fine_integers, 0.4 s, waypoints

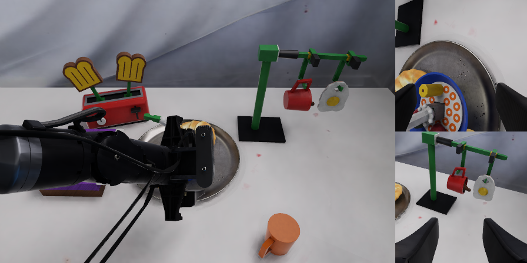R 270 -324 243, 91 24 -33, 28 -96 7, 41. L 323 -1 116, 49 -49 -72, -82 1 -57, 73. Camera 17 -5 497, 73 0 -68, -1 -100 -1
27009,-32368,24325,-24454,-4175,-17522,4141,32347,-139,11576,-18286,21862,-11531,7345

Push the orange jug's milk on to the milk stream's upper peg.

27002,-32339,24336,-24436,-4180,-17514,4246,24743,-11123,10480,-24440,24374,-9521,7353
